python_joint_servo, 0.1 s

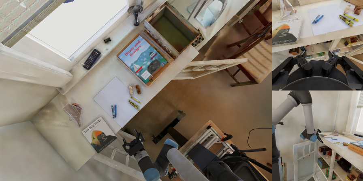R joints -162 -46 123 -209 -105 24, 562 264 369, 70 -3 -72, -15 -98 -10, 85. Camera 714 58 1227, 5 -4 -100, -68 -73 0
arm.servo_j([-2.819, -0.805, 2.150, -3.654, -1.826, 0.418])
arm.gripper.move(0.085)

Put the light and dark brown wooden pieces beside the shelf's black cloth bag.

arm.servo_j([-2.859, -1.007, 2.206, -3.491, -1.887, 0.452])
